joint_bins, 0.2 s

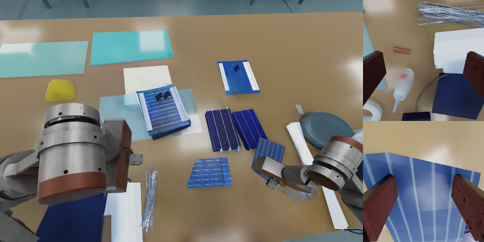R joints 135 -74 -134 -96 30 113 -106, 413 -241 19, 20 -12 -97, 49 87 0, 50. L joints -129 -76 148 -117 -47 119 13, 420 249 168, 1 -1 -100, -100 0 -1, 71. Camera 311 125 676, 44 -6 -89, -4 -100 5

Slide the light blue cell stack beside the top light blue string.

127 127 128 127 127 129 130 151 128 128 128 128 128 128 128 212
